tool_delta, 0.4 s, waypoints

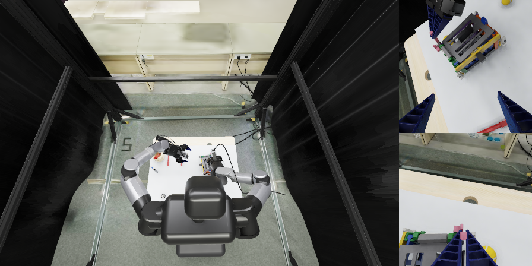R 118 1304 404, -18 58 79, 97 -5 25, 7. L -76 1232 365, 70 71 -5, -37 31 -87, 85. Camera 1440, 1 91 42, 100 -1 0

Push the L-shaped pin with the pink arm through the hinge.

R505527502492492501493 L500500500500500500500
